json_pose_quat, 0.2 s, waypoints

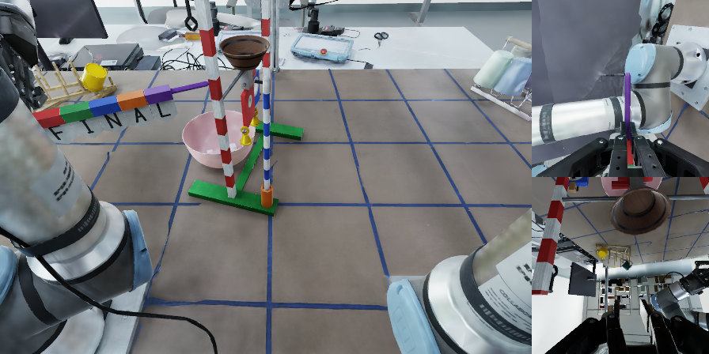R 494 43 485, 26 85 -45, -96 29 0, 32. L 196 346 350, -83 -38 -41, 38 14 -91, 7. Camera -133 -7 579, 68 2 -73, 2 -100 -2
{"right": {"position": [0.494, 0.043, 0.485], "rotation": [0.419, -0.508, 0.684, 0.312], "gripper": 0.032}, "left": {"position": [0.196, 0.346, 0.350], "rotation": [0.288, -0.463, -0.699, 0.462], "gripper": 0.007}}

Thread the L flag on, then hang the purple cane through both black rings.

{"right": {"position": [0.498, 0.044, 0.489], "rotation": [0.427, -0.516, 0.673, 0.313]}, "left": {"position": [0.253, 0.350, 0.371], "rotation": [0.173, -0.315, -0.799, 0.482], "gripper": 0.000}}
